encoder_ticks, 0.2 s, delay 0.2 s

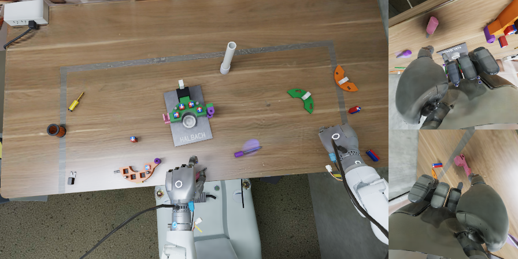R joints -108 -67 21 -128 -63 -16 36, 387 -435 61, 2 -54 -84, -100 3 -5, 23, tips -53 -145 234, -52 -174 233, -27 -142 136, -6 -143 132, 16 -145 128. L joints 72 35 59 -132 73 62 -4, 351 14 57, 29 -30 -91, 91 37 17, 28, tips -48 150 226, -47 186 227, -21 153 128, -1 156 123, 20 157 118. Camera 347 29 888, 16 -2 -99, -11 -99 0
819,1290,2286,592,1329,1868,2461,23,-53,-145,234,-52,-174,233,-27,-142,136,-6,-143,132,16,-145,128,2868,2448,2721,541,2881,2754,1997,28,-48,150,226,-47,186,227,-21,153,128,-1,156,123,20,157,118

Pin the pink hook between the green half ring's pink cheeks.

819,1290,2286,592,1329,1868,2461,25,-53,-145,234,-52,-173,233,-27,-142,136,-6,-143,132,16,-145,128,2954,2401,2673,527,2829,2772,2076,31,-48,150,226,-47,186,227,-21,153,128,-1,156,123,20,157,118
